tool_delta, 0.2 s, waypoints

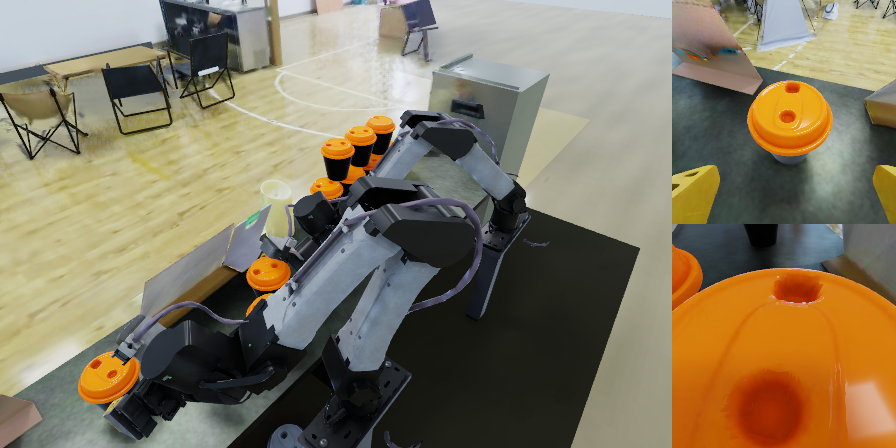R -135 628 593, -70 45 -55, -61 0 79, 93. L -285 543 337, -84 45 31, 34 -1 94, 93. Camera 663, 0 61 79, 100 0 0

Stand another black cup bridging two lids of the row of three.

R498501499500499500499 L500500500500500500501
